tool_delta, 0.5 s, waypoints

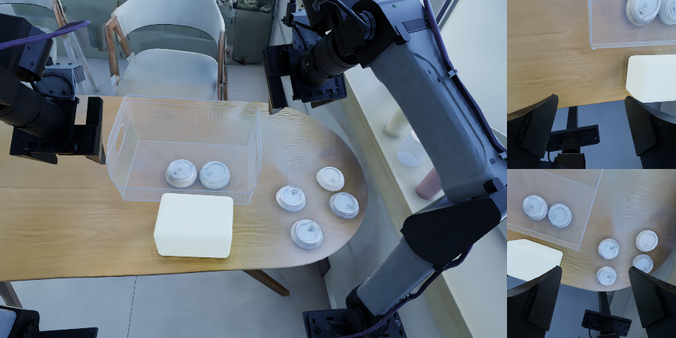R 120 363 474, -21 78 59, 94 0 34, 86. L -270 455 379, 11 87 48, 99 -12 -1, 86. Camera 679, 9 76 64, 99 -12 0

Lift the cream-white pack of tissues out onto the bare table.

done
